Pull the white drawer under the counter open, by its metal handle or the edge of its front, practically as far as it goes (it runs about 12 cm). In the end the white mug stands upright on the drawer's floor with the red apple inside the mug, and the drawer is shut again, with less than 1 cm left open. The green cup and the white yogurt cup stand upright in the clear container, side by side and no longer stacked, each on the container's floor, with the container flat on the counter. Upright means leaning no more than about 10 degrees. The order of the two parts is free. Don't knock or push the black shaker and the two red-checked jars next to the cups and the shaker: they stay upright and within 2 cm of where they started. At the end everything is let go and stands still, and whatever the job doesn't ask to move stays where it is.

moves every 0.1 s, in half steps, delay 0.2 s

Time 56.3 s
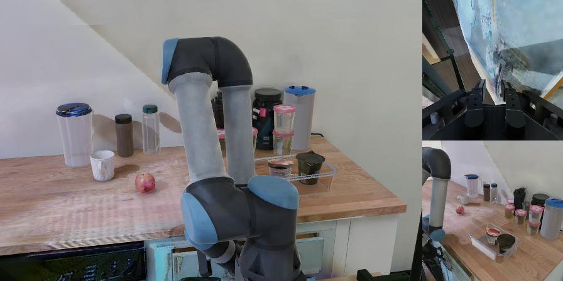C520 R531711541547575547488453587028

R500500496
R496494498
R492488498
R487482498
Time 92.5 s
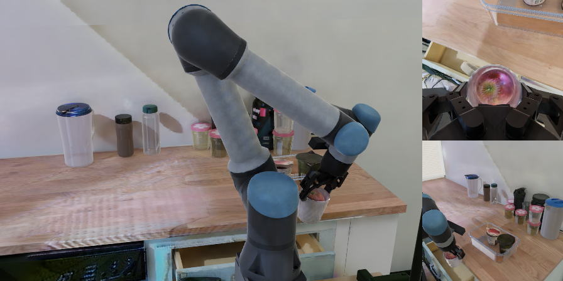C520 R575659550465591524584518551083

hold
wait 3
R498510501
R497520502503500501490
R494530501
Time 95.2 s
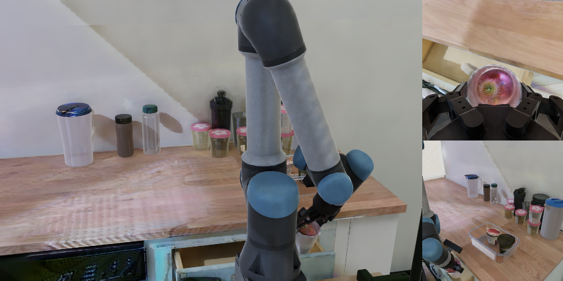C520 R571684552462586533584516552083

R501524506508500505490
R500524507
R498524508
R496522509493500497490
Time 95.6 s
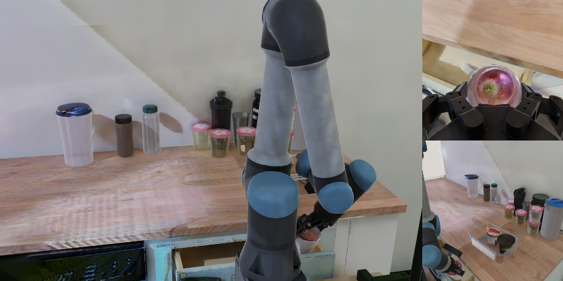C520 R571688553460584537584516552083

R493520509487500494490
R491518508480500491490
R490520506480500491490
R488522507479500492490
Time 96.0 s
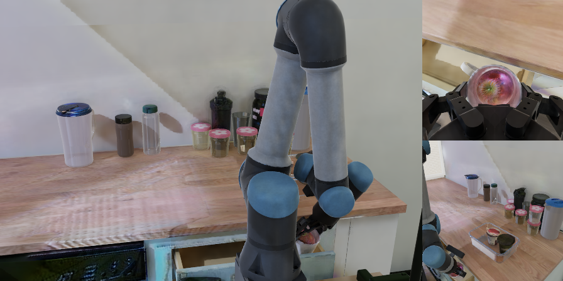C520 R571692555464587532584516551083

R488522507479498492490
R487522505484498493490
R488522503489500493490
R487522498491500493490
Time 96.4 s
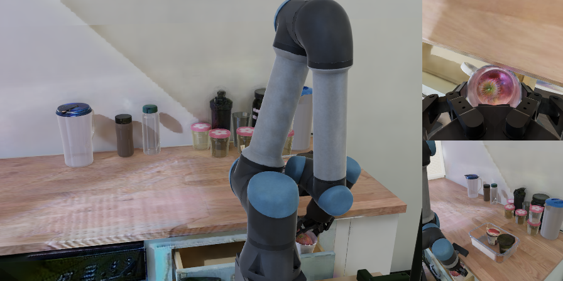C520 R570696556469593521585518550083

R486522497489500493490
R486522497491500493490
R486522497491500493490
R488520496492500495490
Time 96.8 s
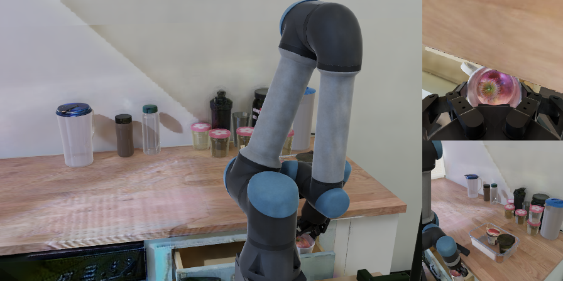C520 R568699556473595516586516549083

R488518496492500495490
R488516496495500496490
R487516494495500496490
R490510495
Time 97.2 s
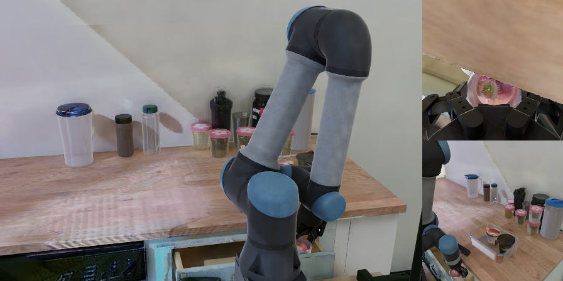C520 R567702556477597512587515548083

R493504497
R496500498498500501514
hold
hold
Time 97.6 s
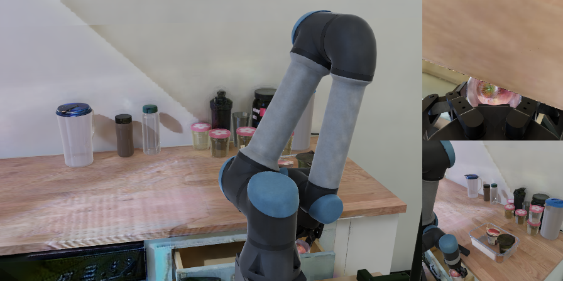C520 R566704555478597511587515548083

hold
hold
hold
hold
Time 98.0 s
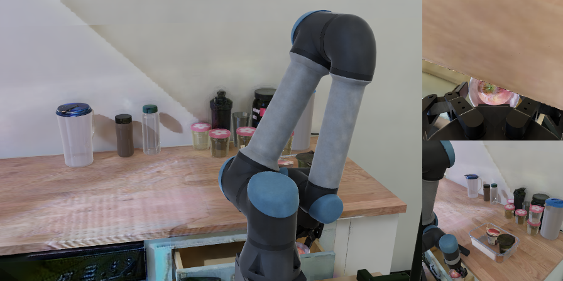C520 R566704555478597510587515548085

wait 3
R502492499
R503482498
R506476499
R508474498
R509476495
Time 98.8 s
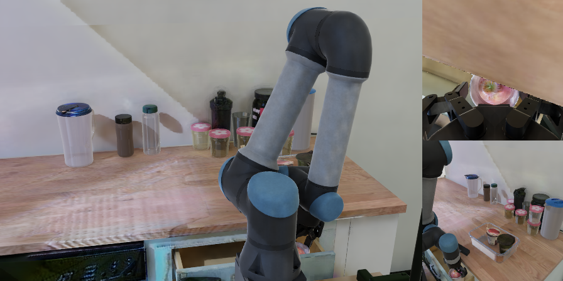C520 R566701555477597510587515548085

R512476493
R515478491
R519476489
R521474488
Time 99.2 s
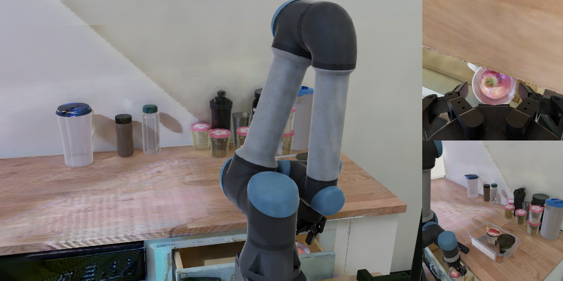C520 R567697554477597510587515548085

R521472488
R517476490
R513486495
R509496499
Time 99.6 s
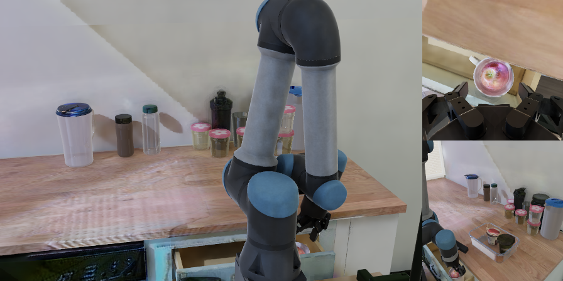C520 R570693551477597510587515548085

R505500501
R505500501
R504498500
R503498501
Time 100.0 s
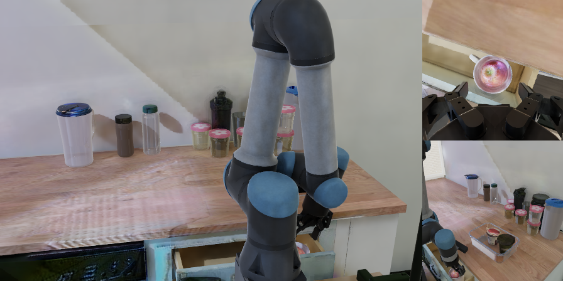C520 R570692551477597510587515548085

hold
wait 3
R500500488500498504500
R499498475500498507500
R498496466497498511500
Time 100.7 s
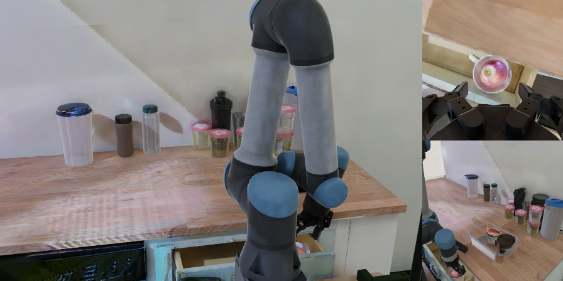C520 R570692551477597510586515548085

R497494472498500508500
R496496474498500508500
R498496473498498508500
R496496470496498509500
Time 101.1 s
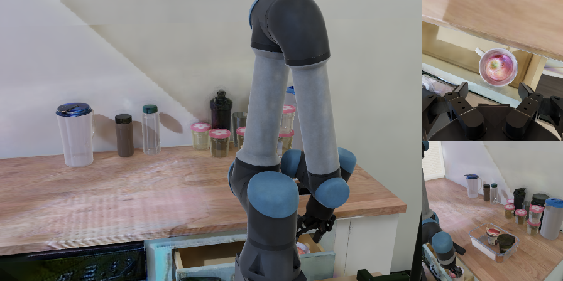C520 R570691546472595509585521548085

R496494470497498511500
R498496469498500508500
R499496468498498508500
R502498468499500505500
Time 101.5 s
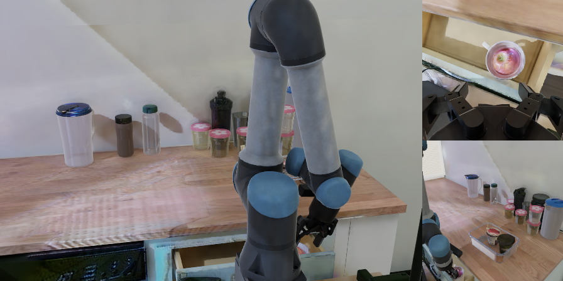C520 R570691540465594507583527549085

R503498470499500505500
R505500469498500504500
R504500467496498505500
R505500466
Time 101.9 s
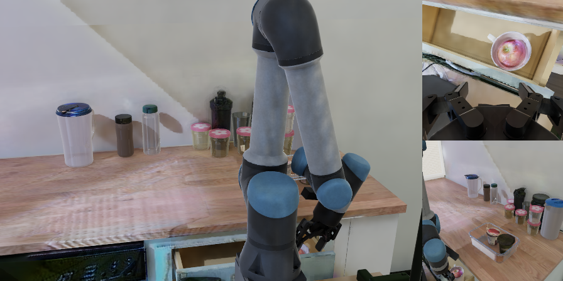C520 R570690535462592506582530549085

R504500472498500504500
R504506476
R504510479499500505500
R501520486
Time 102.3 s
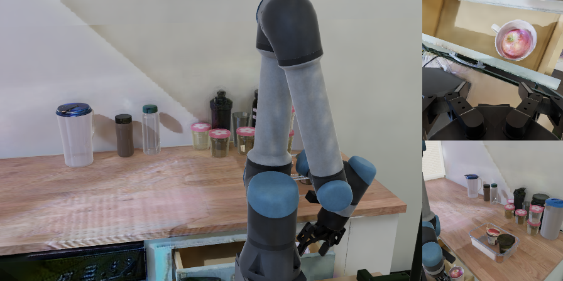C520 R571691530461592504581533548085

R499526494
R495528503499500503500
R497526507
R494516513
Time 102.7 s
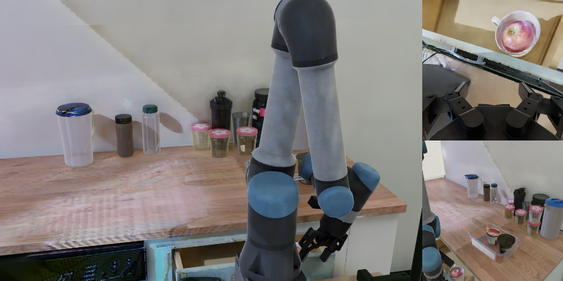C520 R572695528459591504581534548085

R494510517
R493502520
R493502520
R493500527503500501500
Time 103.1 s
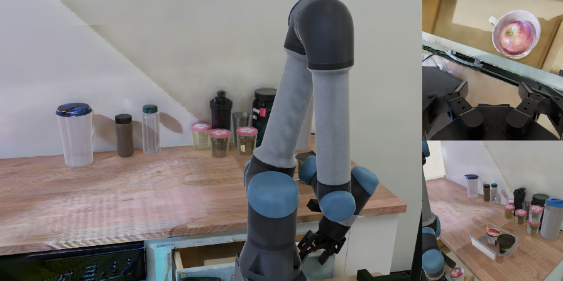C520 R571697531458591504580535548085

R494500532505502501500
R491500536505502501500
R490502534505504501500
R491502536505502501500
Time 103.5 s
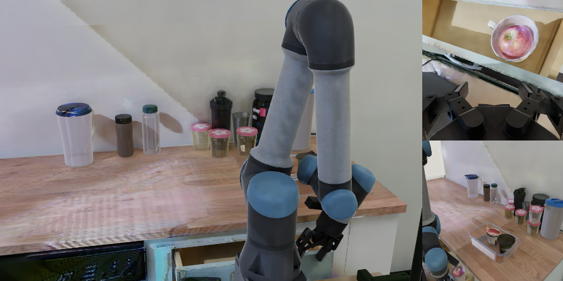C520 R570697535458591506581534548085

R493502527505502501500
R493500527505502501500
R492500526
R489500532508504502500
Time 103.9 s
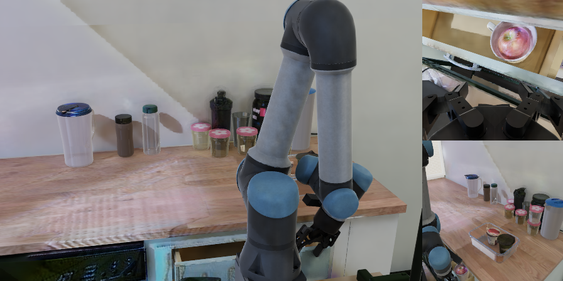C520 R569697540458590509581533548085

R492502533510504501500
R490500534516506504500
R490500534517506506500
R490500534521508508500
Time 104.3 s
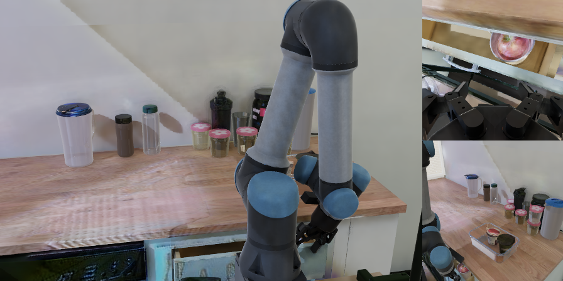C520 R568697546458589515582531548085

R488500535521510508500
R488500535523512507500
R489500532520510507500
R490500530519508508500
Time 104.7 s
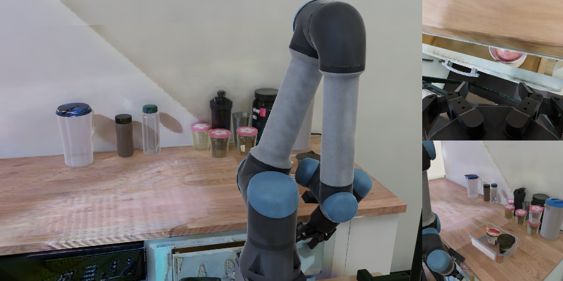C520 R567697551455585527583529548085

R490500530519508508500
R492498526515506505500
R493500523512504504500
R494498517508502502500
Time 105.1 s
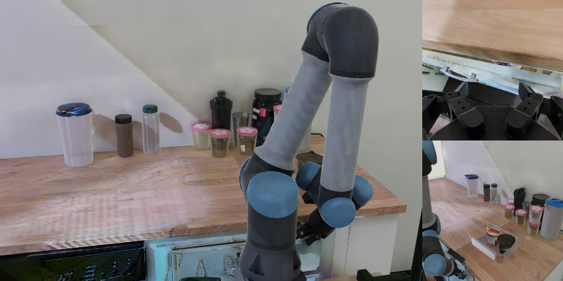C520 R566697556454580539585527546085

R493500516507502503500
R496498512
R495500510504500502500
R497498499
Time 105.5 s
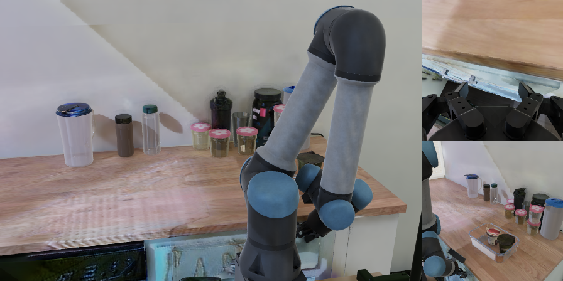C520 R566697560453577543585526546085

R498496489
R500492481
R500490481497500499500
R501492486
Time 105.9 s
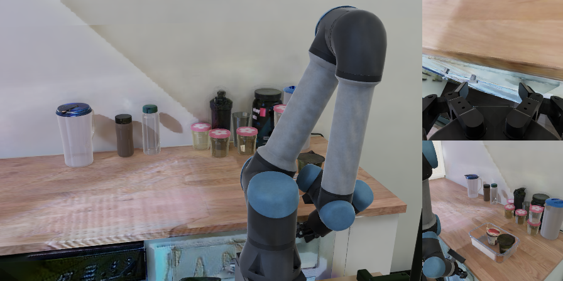C520 R566696558453576544585525547085

R500488484495500499500
R500482484
R501476478492498498500
R501474478492498498500
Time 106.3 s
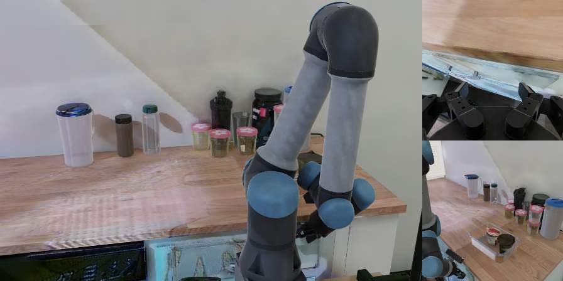C520 R566694555453578542585526546085

R503474477490498499500
R503478482495500499500
R501488490
R500496496
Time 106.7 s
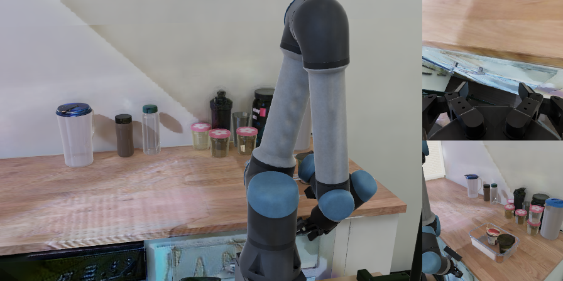C520 R567690552454580538585527546085

hold
hold
hold
hold
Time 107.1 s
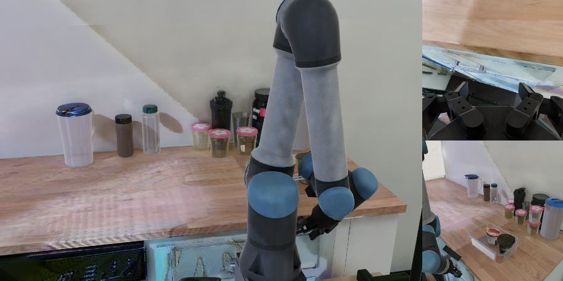C520 R567689551454580538585527545085

hold
hold
hold
hold
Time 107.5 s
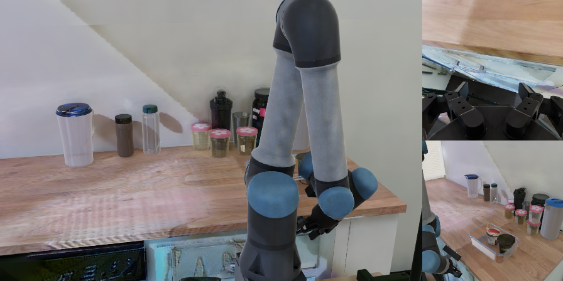C520 R567689551454580538585527545085

hold
hold
hold
hold
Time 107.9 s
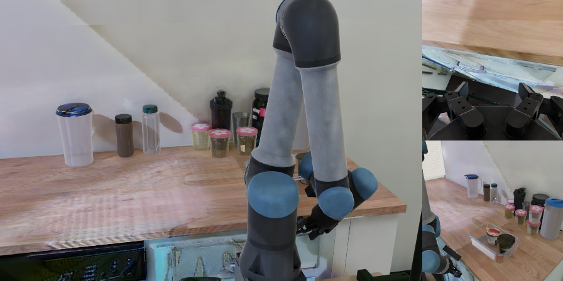C520 R567689551454580538585527545085

hold
hold
hold
hold
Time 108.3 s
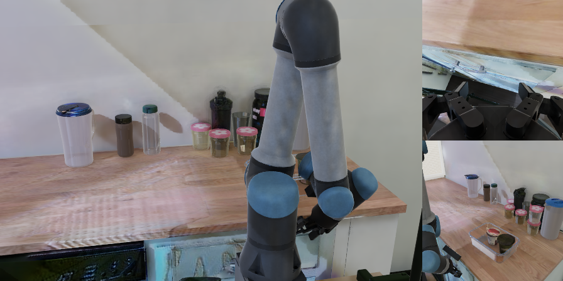C520 R567689551454580538585527545085

done
